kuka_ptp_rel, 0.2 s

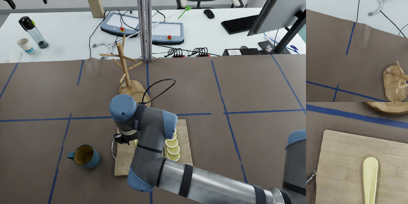R joints 27 -29 65 -85 107 60, 458 62 48, 0 0 -100, 17 -99 0, 45. L joints -78 -153 -72 -58 -135 -33, 761 339 475, -1 0 -100, 25 -97 0, 88. Camera 230 -11 759, 51 -2 -86, -5 -100 0

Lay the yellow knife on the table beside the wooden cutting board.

R: PTP_REL {A1 0.10, A2 -0.02, A3 -0.18, A4 0.16, A5 0.07, A6 -0.07}
R: GRIP(45.2)
L: GRIP(87.6)
